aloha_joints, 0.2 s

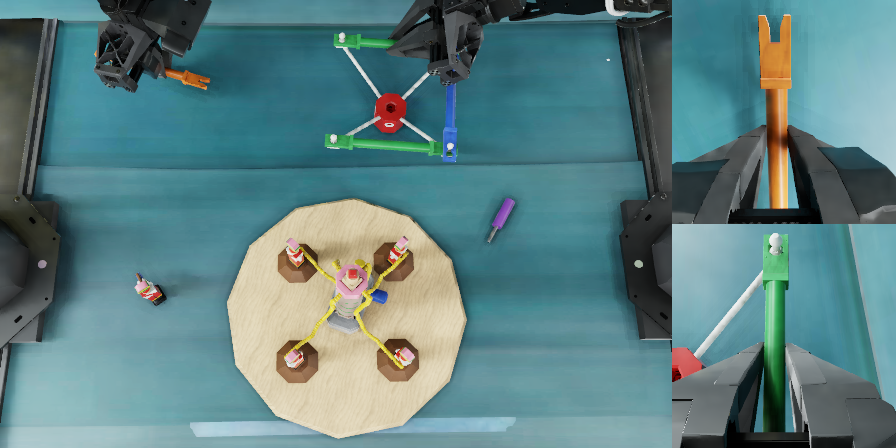R joints -51 18 25 82 35 -113, 297 -74 79, 6 77 -64, 100 -8 -1, 11. L joints 59 11 28 -15 51 85, 285 247 37, -9 -18 -98, -95 32 3, 10. Camera -160 12 775, 28 -1 -96, 0 -100 1
[1.026, 0.200, 0.480, -0.263, 0.882, 1.492, 0.15, -0.885, 0.309, 0.445, 1.428, 0.607, -1.969, 0.16]

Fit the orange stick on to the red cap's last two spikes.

[0.963, 0.201, 0.401, -0.244, 0.948, 1.539, 0.00, -0.885, 0.309, 0.445, 1.428, 0.607, -1.969, 0.03]
